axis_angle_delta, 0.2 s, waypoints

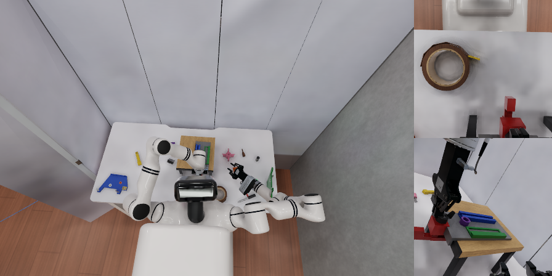R 323 -168 219, 66 67 -35, 73 -46 50, 28. L 285 17 179, 12 2 -99, -4 100 2, 5. Camera -178 -48 1465, 48 2 -88, 6 -100 0

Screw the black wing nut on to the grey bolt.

right position: 0.0 0.0 0.0; gripper: 2.7
left position: 0.3 0.7 0.0; rotation: -0.03 0.00 -1.00 23.4; gripper: 0.0
